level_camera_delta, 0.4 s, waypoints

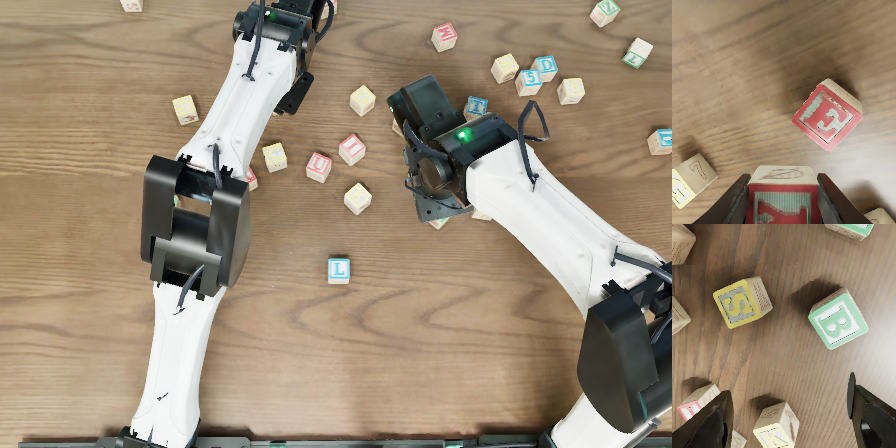R 155 801 329, 5 96 27, 24 25 -94, 54. L -85 825 488, -24 93 29, 86 34 -38, 30. Camera 900, 3 95 32, 100 -3 0

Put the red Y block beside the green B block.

R551498523493520507501 L558474477503524488485
